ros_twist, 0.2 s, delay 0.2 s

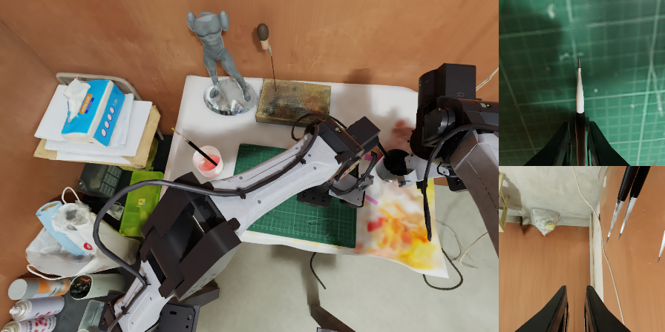R 353 -364 179, 12 -79 -60, 99 15 0, 16. L 318 -90 25, 1 0 -100, -99 11 -1, 16. Camera 133 -20 638, 35 12 -93, 15 -99 -8

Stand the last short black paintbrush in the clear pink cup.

right_twist: {linear: {x: 0.000, y: 0.000, z: 0.000}, angular: {x: 0.00, y: 0.00, z: 0.00}}
right_gripper: {position: 0.017}
left_twist: {linear: {x: -0.002, y: -0.002, z: -0.002}, angular: {x: 0.00, y: 0.00, z: 0.00}}
left_gripper: {position: 0.017}
